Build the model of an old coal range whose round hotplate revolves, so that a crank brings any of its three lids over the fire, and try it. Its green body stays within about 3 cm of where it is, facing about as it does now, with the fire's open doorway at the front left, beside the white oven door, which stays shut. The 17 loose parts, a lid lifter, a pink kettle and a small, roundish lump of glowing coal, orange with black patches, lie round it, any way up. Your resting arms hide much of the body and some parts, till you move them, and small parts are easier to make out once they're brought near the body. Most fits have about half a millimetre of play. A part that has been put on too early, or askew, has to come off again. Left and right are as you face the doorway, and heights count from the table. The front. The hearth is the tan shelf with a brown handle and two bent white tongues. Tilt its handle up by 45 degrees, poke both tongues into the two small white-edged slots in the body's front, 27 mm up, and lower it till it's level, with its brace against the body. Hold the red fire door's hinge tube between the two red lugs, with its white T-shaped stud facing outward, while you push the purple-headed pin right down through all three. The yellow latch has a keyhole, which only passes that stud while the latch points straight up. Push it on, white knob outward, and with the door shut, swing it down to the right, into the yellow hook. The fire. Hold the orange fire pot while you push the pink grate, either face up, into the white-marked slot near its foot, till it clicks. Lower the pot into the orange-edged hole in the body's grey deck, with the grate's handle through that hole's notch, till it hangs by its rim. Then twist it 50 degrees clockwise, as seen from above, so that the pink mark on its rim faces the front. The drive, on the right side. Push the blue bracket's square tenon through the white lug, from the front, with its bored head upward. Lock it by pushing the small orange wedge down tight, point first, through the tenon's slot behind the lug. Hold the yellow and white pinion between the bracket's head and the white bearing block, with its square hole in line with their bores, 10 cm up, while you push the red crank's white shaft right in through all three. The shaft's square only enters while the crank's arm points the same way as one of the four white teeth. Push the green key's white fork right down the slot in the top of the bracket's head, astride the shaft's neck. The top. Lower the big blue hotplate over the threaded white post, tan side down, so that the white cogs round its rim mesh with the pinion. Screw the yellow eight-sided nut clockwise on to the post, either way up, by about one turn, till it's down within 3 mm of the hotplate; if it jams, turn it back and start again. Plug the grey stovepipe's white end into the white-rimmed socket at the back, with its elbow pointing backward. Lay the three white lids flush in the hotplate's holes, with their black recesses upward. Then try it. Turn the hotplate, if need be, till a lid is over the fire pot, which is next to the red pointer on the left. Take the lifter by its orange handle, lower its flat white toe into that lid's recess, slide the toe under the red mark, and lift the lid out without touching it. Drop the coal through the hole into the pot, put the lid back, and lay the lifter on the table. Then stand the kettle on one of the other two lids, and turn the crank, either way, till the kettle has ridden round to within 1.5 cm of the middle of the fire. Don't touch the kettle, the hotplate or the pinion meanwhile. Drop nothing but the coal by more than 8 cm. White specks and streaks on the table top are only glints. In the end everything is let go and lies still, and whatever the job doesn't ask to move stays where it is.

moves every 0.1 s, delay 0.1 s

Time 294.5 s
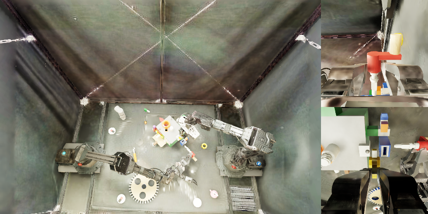C563 R531769336481596482434501575007 L549791315575502566504400498022

L502483501499500497490
L502485501499500497490
L501489500
L501494500
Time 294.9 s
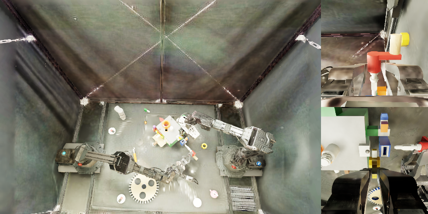C563 R531769336481596482434501575007 L550787316575500566502400498022

L500497500
hold
hold
hold
